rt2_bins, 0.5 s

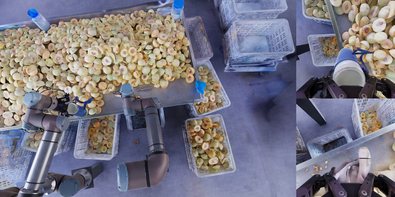R 528 -203 143, 0 0 -100, 44 90 0, 75. L 510 200 281, -8 -24 -97, 95 -30 0, 83. Camera 248 -282 1354, 21 -4 -98, -19 -98 0

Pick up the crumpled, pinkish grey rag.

0 155 190 65 128 128 233 41 128 128 128 128 128 128 131
